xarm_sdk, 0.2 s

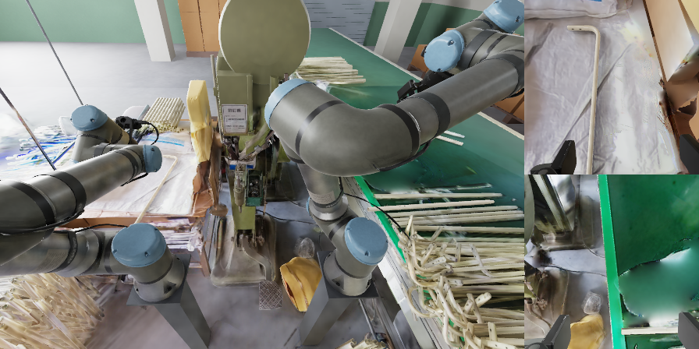R 376 -537 506, 50 -2 -86, -1 -100 2, 88. L 377 429 271, 52 -5 -85, -7 -100 1, 87. Camera -334 2 830, 74 -4 -67, -3 -100 2
right.set_servo_cartesian([376.0, -536.9, 506.5, 178.8, -30.2, 0.0])
right.set_gripper_position(850)
left.set_servo_cartesian([377.2, 429.0, 270.5, 179.3, -31.3, -3.7])
left.set_gripper_position(846)

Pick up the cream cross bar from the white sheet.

left.set_servo_cartesian([377.6, 447.9, 203.3, 179.9, -31.4, -4.8])
